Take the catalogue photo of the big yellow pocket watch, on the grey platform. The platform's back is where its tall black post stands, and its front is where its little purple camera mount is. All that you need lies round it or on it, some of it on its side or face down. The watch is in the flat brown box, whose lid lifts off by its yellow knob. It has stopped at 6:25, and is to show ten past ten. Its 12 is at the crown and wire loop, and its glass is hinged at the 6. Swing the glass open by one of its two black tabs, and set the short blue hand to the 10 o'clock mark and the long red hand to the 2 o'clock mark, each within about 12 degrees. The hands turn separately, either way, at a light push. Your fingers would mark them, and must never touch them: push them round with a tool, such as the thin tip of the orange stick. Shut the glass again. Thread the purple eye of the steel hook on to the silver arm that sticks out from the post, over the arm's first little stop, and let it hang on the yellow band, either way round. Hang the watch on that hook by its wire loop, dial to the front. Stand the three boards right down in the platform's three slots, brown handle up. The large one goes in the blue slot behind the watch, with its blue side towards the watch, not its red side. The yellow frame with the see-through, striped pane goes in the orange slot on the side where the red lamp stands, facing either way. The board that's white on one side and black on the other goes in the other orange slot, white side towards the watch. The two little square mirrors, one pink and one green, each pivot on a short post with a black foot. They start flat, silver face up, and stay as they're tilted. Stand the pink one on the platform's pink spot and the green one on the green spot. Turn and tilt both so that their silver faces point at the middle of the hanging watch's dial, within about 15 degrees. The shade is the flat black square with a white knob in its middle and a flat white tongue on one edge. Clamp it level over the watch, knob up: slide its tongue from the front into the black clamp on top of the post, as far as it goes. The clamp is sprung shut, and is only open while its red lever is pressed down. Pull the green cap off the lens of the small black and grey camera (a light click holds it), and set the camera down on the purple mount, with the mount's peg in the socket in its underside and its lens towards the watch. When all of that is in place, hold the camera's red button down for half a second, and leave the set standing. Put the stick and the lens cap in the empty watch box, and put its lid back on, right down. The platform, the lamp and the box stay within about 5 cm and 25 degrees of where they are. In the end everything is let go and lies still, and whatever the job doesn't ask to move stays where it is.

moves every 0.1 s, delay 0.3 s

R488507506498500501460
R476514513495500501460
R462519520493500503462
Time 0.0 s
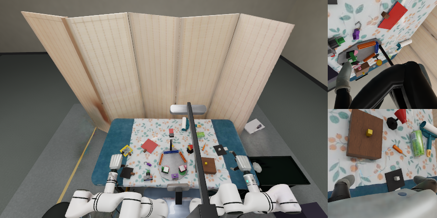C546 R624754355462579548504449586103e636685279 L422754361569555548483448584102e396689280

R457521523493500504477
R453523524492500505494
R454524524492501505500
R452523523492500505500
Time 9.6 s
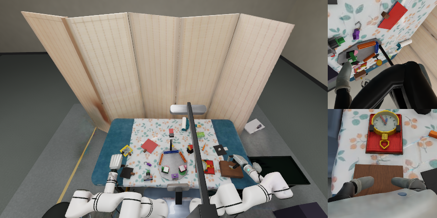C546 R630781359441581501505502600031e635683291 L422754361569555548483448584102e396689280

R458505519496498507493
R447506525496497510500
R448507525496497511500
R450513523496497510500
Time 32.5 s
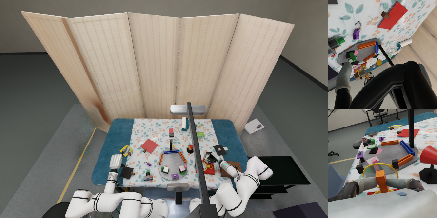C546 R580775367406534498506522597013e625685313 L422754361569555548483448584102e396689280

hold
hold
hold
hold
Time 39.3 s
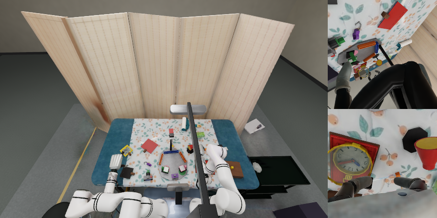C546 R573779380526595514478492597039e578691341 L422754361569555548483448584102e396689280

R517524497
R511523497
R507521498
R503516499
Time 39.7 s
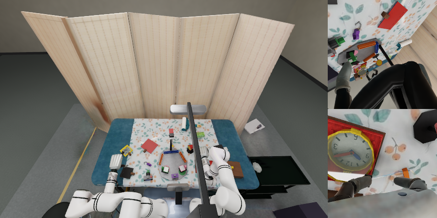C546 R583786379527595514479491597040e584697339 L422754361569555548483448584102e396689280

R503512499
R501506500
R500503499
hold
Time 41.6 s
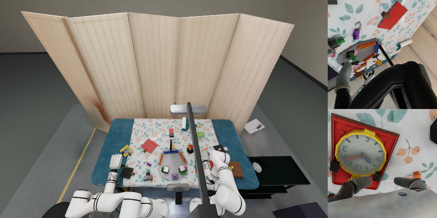C546 R583790373526595514478492597040e585702337 L422754361569555548483448584102e396689280

hold
R510490502 L506511508497495497460
R520481503 L512523516494489494460
R529472504 L522532523491485490463
R534468504 L524537527490483489479
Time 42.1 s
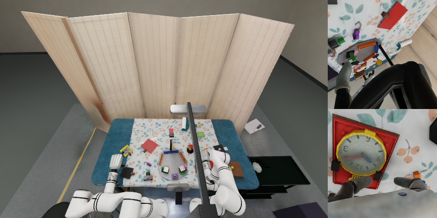C546 R584789373526595514478492597040e586701337 L422755361568555549482449584090e397690281

R537465505 L528539529490482487493
R537465504 L528540529489481487500
R536466504 L528540530489481487500
R535467504 L526540530490481487500
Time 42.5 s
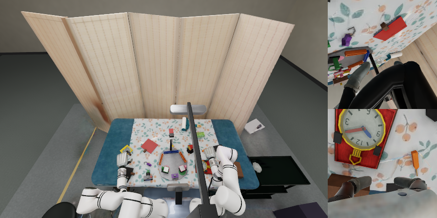C546 R596777375526595514478492597040e593689338 L428768371561555557458462582039e401703287

R528473504 L525540529490481488500
R522478503 L524539528490482489500
R510489501 L521531522491485491500
R503497500 L518525517493488493500
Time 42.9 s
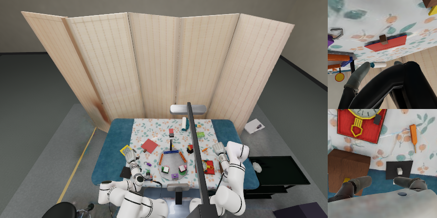C546 R610764378526595514479491597040e601673334 L437785384554554565431484571039e414720300

R498501500 L510513510497494496500
L505505503
hold
hold
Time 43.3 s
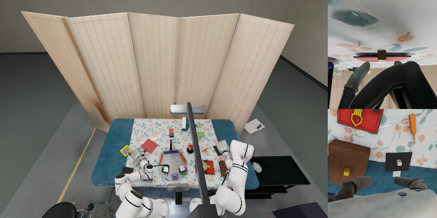C546 R614760378527595514479491597040e603667332 L444797393547555569418500557039e429727310

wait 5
L503504504
L506507508
L508507508
L506506507
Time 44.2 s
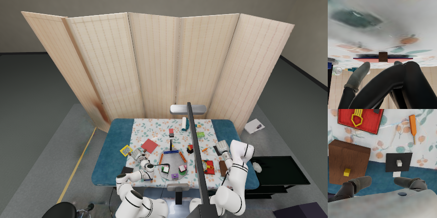C546 R614760378527595514479492597040e602667332 L444798394547555569417500556038e431728311

L503504505e506496509
L503503504e505495509
L502503505
L502503505
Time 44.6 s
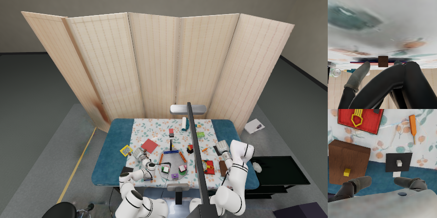C546 R614760378527595514478492597040e602667332 L447801397547555569417501556038e435729313

L504504504
L503503503
L501502501
Le501496505
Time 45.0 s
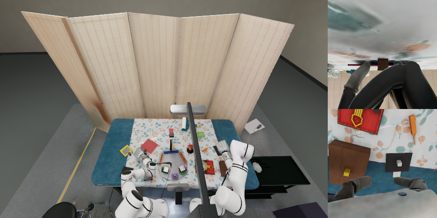C546 R614760378527595514478492597040e602667332 L448802399547555569417500556038e437728315

Le500496505
L498498501
L498499501
hold
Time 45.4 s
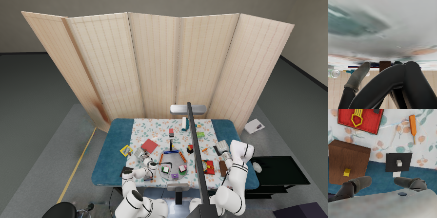C546 R614760378527595514478492597040e602667332 L449803399547555569417501556038e439727316

hold
hold
hold
hold
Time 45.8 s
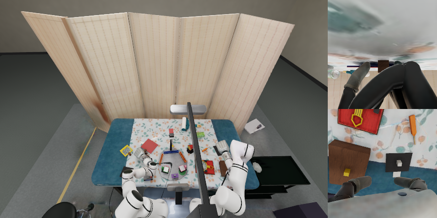C546 R614760378527595514478492597040e602667332 L448803399547555569417500556038e439727316

R486498492503495502488 L499499500499500501463
R472496484506490504488 L498499500499500501463
R462496474508487506500 L499499500500500500489
R457494471510485506500 L500500500500500500489
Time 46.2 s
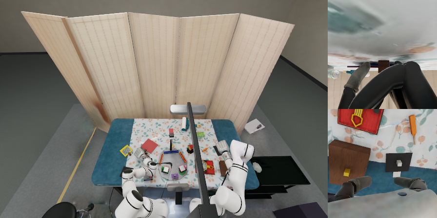C546 R613759378526595516477490597040e603668332 L448803399547556569417500556027e439727317

R453494470511484507500 L500491500500500500489
R452494471511485507500 L500482500e491488508
R450495475512486506500e514543483 L506475494498500497490e485483509
R448495478513486505500e512541481 L513472488496501495490
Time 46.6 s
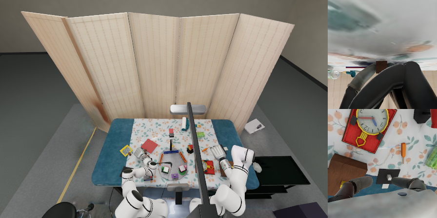C546 R596757368514594532458476588034e608681330 L448802399547556568417500556015e438726317

R447496483514488504500 L526474477493501489490
R446497486514489503500 L533478467490501485490
R444497489515489502500e490539487 L539480464489501483490
R444497491516490501500e491536485 L538480464490501483490
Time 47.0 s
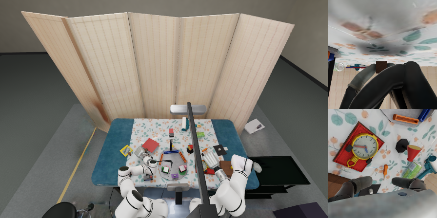C546 R575754358500586551443458571034e612699325 L453792395551556565418508557015e432721319

R444498492516491501500 L539480464490502483490
R444498493516491500500 L538480463489502483490
R454498494513492500500e488523488 L539480464489501483490
R464498495510494500500e497516485 L540480464489501483490
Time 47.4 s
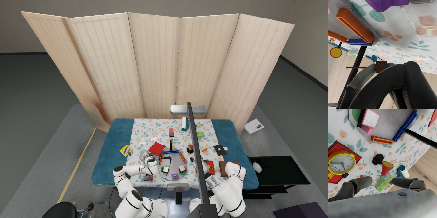C546 R552752353490572569434443549034e607715321 L469784381565550557425536555016e427718318

R484500499506498499500 L544482468490502483490
R495501499 L547484472492502483490
Re510501491 L552487479494501484490
Re512501489 L556489484494501485490
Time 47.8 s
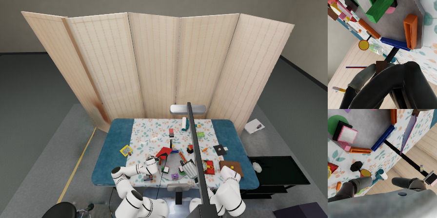C546 R535751351482559579430436532034e602724317 L486776367578540549438561549016e427718317

R502500501 L558491491496501485490
L558493496498500486490
L543495498498500490490
L530497498499501493490e510495509
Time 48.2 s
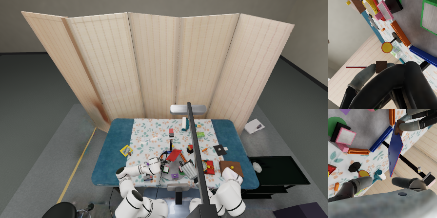C546 R534751350481558579430436531034e604725314 L507771360585525546454577544016e433722319

Re508500492 L518498500500500496490e503491510
Re508500492 L514499498500501498490
L507499499
L504500499
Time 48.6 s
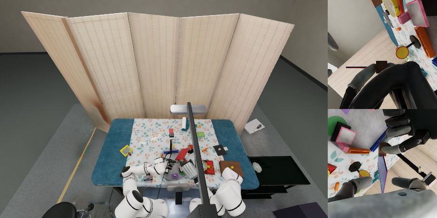C546 R535752350482559579430436531034e604725314 L523770360588514546464583542016e440724321

hold
L502499499
L502499498
L502499498
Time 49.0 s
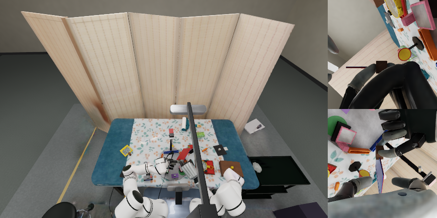C546 R535752350482559579430436531034e605725313 L525770360588513546465584542016e441723322

hold
hold
hold
hold
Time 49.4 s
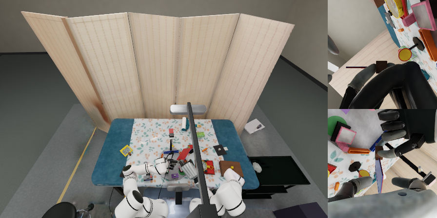C546 R535751350482558579430436531034e606725312 L525770360588513546465584542016e441723322

R499504506499500500500
R499507511498499501500
R500507513
R500505510
R499504507499500499500
R499504505
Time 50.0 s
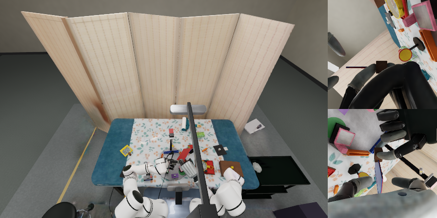C546 R534753353480560578430436532034e605724313 L526769360588513546465584542016e442723322

R500504505
R500504506
R499505506
R498504505
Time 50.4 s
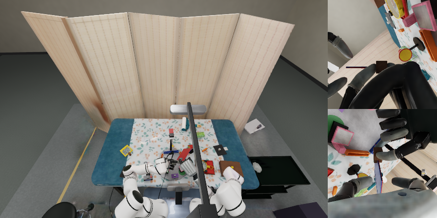C546 R534755356480561577430436532034e605724314 L526769360588513546465584542016e442723322

R499503503
hold
hold
hold
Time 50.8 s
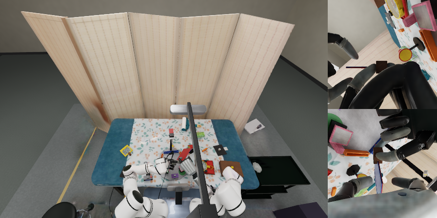C546 R533756358481561577430436532034e604724315 L526769360588513546465584542016e442723322

R500500501500500500469
R500500501500500500469
hold
hold
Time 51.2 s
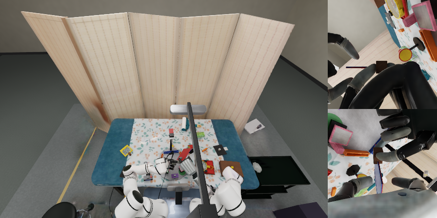C546 R533756358481561577430437532020e604724315 L526769360588513546465584542016e442723322

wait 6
L500500500500500500526
L500500500500500500526
L500500500500500500516
L500500501500500500505
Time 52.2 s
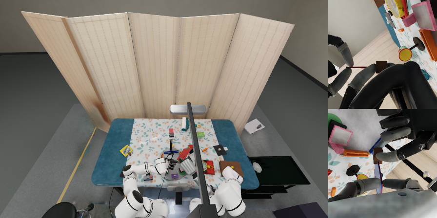C546 R533756358481561577430437532003e604724315 L526769360588513546465584542017e442723322

hold
hold
hold
hold
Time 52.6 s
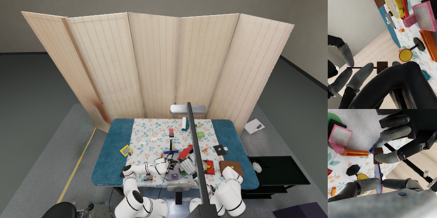C546 R533756358481561577430437533003e604724315 L526769360588513546466584542031e440723321

hold
L483498493
L467496485
R499501503495501505500 L461494494501502500500
R499502507489502511500 L465490505503505500500
R500503511486503515500 L460484515505505499500
R500503513484503517500 L454482517506506498500
R500504514483503517500 L450482519506506498500e451469471
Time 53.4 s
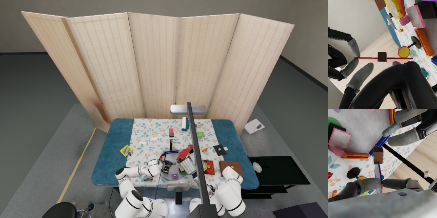C546 R533757359477564574434435536003e604724315 L514767356590512542467583545031e429721316

R500504514482503518500 L450482519505506499500e457466470
R500504514482503518500 L449481519506506499500
R500504514482503518500 L450480519506505498500
R500504515482504518500 L449483516505504498500
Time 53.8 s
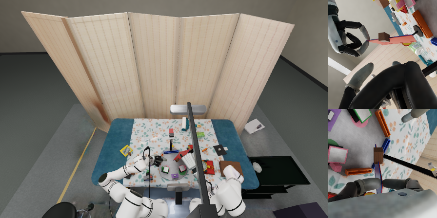C546 R532758363462573557452432555003e605722316 L497760362595508532475580555031e412712305

R499504516482504517500 L449484513505503499500
R498505517483503517500 L448490503505500501500
R498505518483503517500 L448495494505498503500
R498506520484503517500 L451503481504496506500
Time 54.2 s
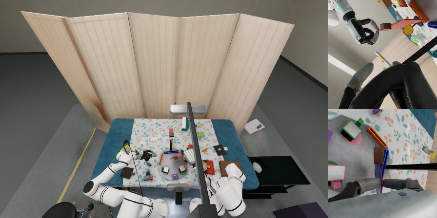C546 R532760369444574538473440575003e607718317 L476753367598505521482574565031e402702293

R497506521484503517500 L454507474504493507500
R497508525483503516500 L458512468503493508500
R496508528483503516500 L459513467503492509500
R496508531485503515500 L461512466503492509500
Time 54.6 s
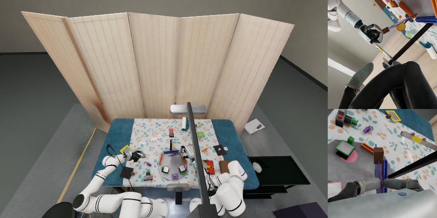C546 R530762377427564523490457590003e609714320 L456752362597510524476568570031e398698276

R495509532486503514500 L462512466504492508500
R494509531488503512500 L470510473503494506500
R494509529489503510500 L477508479502495505500e514494468
R496505516494502506500 L489503490502497502500
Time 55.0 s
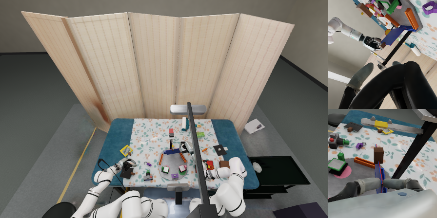C546 R528765388414550512502479598003e608710323 L440757348592521534460560569031e401695255

R498502504 L497502495
R498501499
hold
hold
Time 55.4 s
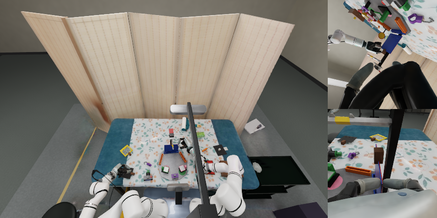C546 R526768397409541510507492599003e605709326 L432759341588525540453556568031e406694243

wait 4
R501503501499498499500
R501506501499497499500
R502503502
R500504500
R500506500500498500500
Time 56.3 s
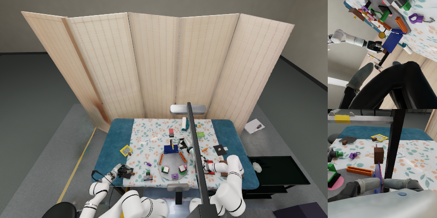C546 R525769397409541508506493600003e605709326 L432759341588524540453556568031e406694243

R500505500
R501505500
R500506500
R500505499
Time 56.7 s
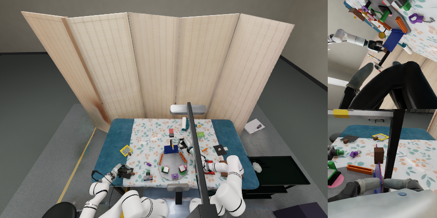C546 R526770397409541506504493600003e605710325 L432759341588524540453556568031e406694243

R500505499
R500507499
R500505500
R500505500
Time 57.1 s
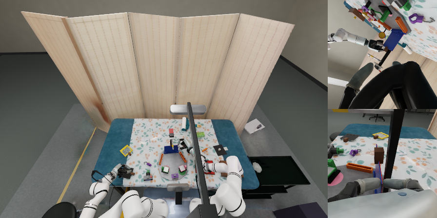C546 R526772398409541506503493600003e605711325 L432759341588524540453556568031e406694243

R500507500
R501505500
R501502499
R501502499
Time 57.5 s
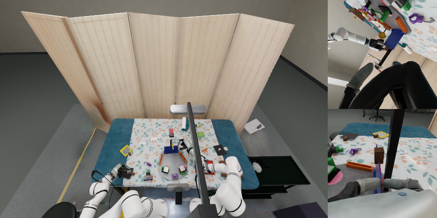C546 R525774398409541506503493600002e604712325 L432759341588524540453556568031e406694243

R501502500
hold
R501502499
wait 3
R501501500499500499531
R501501500499500499531
R500500500500500500517
R498498500501500501505
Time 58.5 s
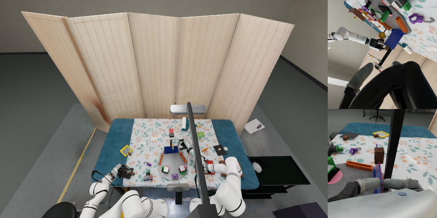C546 R526775398409541506503493600006e604713324 L432759341588524540453556568031e406694243

hold
hold
hold
hold
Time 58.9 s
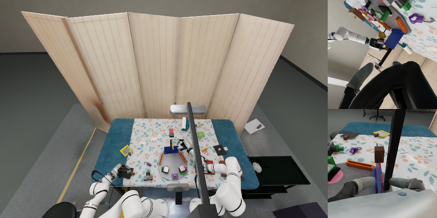C546 R525775397409541506503493600025e604713324 L432759341588524540453556568031e406693243

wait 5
Le495486504
Le492471508
Le491465511
Le492464514
Le493462517
Le494459520
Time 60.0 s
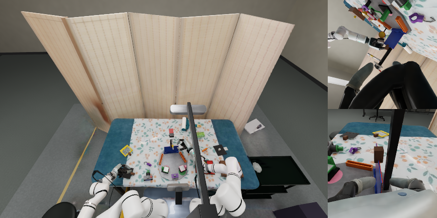C546 R526775397409541506503493600025e604713324 L432759341588524541453556568032e405687244

Le495457524
Le497457527
L500499498e499459529
L501499497e501461531
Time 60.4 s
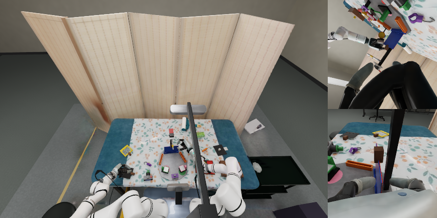C546 R526775397409541506503493600025e604713324 L432760341588524541453556568032e402677249

L503499496e502465530
L505499495e503466531
L505498497e504465534
L504499497e505464538
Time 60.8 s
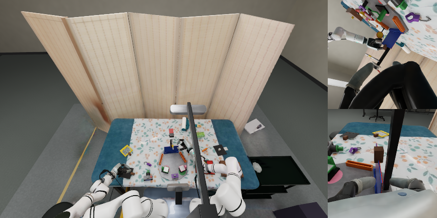C546 R526775397409541506503493600025e604713324 L431760342587526541452555568032e401667255

L505499496e506460546
L506499496e509453557
L507499495498502498500e512448569
L508499494498502498500e516444581
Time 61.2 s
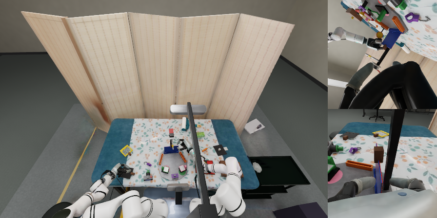C546 R526775397409541506503493600025e604713324 L430760342587526542451554568032e401665257

L507500494498503499500e520443590
L506500495e519448586
L505500496e519451583
L505499497e519452582
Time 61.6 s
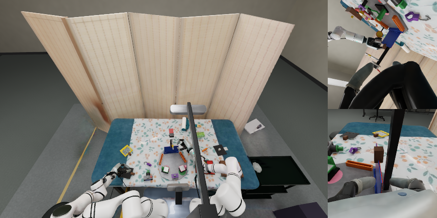C546 R526775397409541506503493600025e604713324 L431760342587525542451555568032e401662260

L504500496e519454580
L504500496e518456578
L504500496e518458575
L504499497e518460573
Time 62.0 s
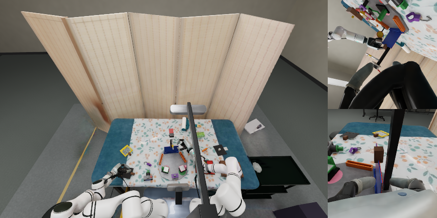C546 R526775397409541506503493600025e604713324 L431759342587525542452555568032e402660262

L504499497e518461572
L504500497e517462570
L504500497e517464568
L504499498e517466565
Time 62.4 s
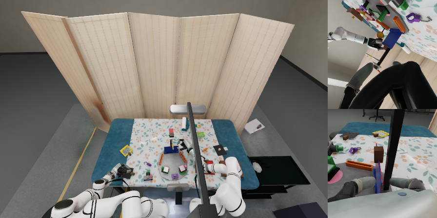C546 R526775397409541506503493600025e604713324 L431760342587525541452555568032e402658264

L504498499e516467563
L505497499e516468561
L506497499e516470559
L506496499e516471557
